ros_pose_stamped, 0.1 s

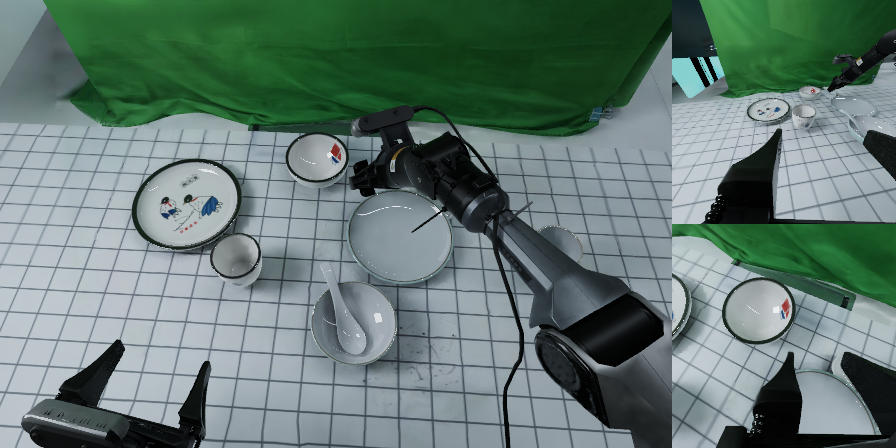R 535 28 68, 52 27 -81, 45 -89 -1, 61. L 176 273 158, 96 -13 -25, -14 -99 -5, 99. Camera 85 63 676, 49 4 -87, 8 -100 0
right_pose: {position: {x: 0.5353, y: 0.0278, z: 0.0682}, orientation: {x: -0.927, y: -0.218, z: -0.297, w: 0.076}}
right_gripper: {position: 0.0611}
left_pose: {position: {x: 0.1763, y: 0.2734, z: 0.1584}, orientation: {x: 0.788, y: -0.071, z: 0.611, w: 0.026}}
left_gripper: {position: 0.0988}

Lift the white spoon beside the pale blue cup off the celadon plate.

right_pose: {position: {x: 0.5413, y: 0.0157, z: 0.0733}, orientation: {x: -0.932, y: -0.207, z: -0.291, w: 0.064}}
right_gripper: {position: 0.0619}
left_pose: {position: {x: 0.1763, y: 0.2733, z: 0.1585}, orientation: {x: 0.788, y: -0.071, z: 0.611, w: 0.026}}
